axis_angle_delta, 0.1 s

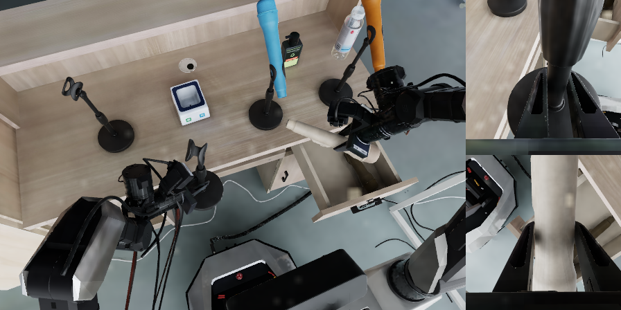R 325 -323 204, 26 31 -91, 75 -67 -2, 34. L 372 19 153, 22 -88 -43, -97 -25 2, 16. Camera 126 37 879, 36 -14 -92, -37 -93 0

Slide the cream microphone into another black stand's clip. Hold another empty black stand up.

right position: 1.7 3.5 6.2; rotation: 0.05 -0.65 0.75 25.2; gripper: 0.0
left position: -4.0 -3.2 2.9; rotation: -0.37 -0.86 0.35 2.9; gripper: 0.0
